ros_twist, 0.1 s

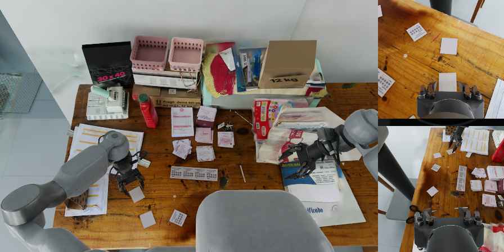R 378 -282 293, -6 49 -87, 99 12 0, 71. L 386 254 26, -30 -17 -94, -49 87 0, 60. Camera -20 52 1297, 49 -1 -87, -1 -100 1

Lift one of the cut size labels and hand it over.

right_twist: {linear: {x: 0.000, y: 0.000, z: 0.000}, angular: {x: 0.00, y: 0.00, z: 0.00}}
right_gripper: {position: 0.070}
left_twist: {linear: {x: -0.013, y: -0.002, z: -0.009}, angular: {x: 0.00, y: 0.00, z: 0.00}}
left_gripper: {position: 0.060}
